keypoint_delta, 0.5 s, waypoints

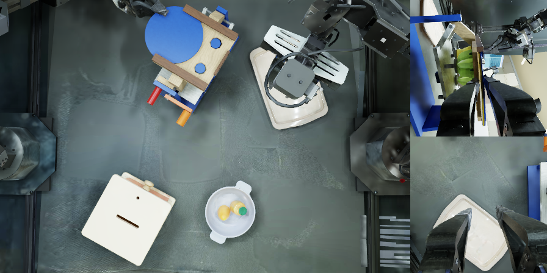R 148 644 132, -24 87 -44, -85 3 52, 30. L -91 714 315, 91 -3 -41, -3 -100 1, 4. Camera 856, 0 100 6, 100 0 0

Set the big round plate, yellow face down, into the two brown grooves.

R499502501499500501506501496 L504501495500485501500518500
